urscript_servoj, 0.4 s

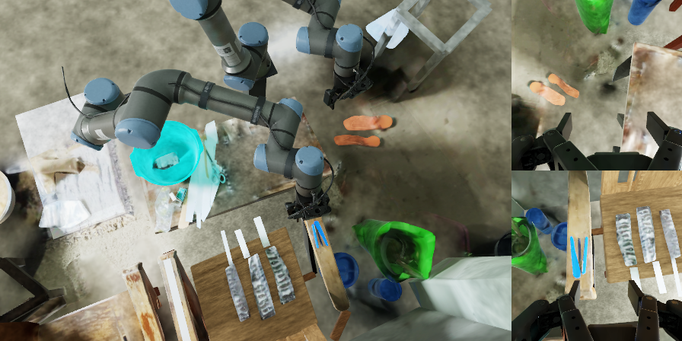R joints -40 -135 -48 -75 69 55, 714 194 224, 39 -8 -92, -15 -99 2, 60. L joints -41 -72 -124 -62 81 37, 390 488 231, 25 5 -97, 17 -99 -1, 88. Camera 785 -20 1427, -23 10 -97, 39 92 0
servoj([-0.6930, -2.3580, -0.8378, -1.3069, 1.2098, 0.9679]) # right
rq_move(80) # right
servoj([-0.7155, -1.2547, -2.1627, -1.0895, 1.4158, 0.6542]) # left
rq_move(0) # left

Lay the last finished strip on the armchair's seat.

halt
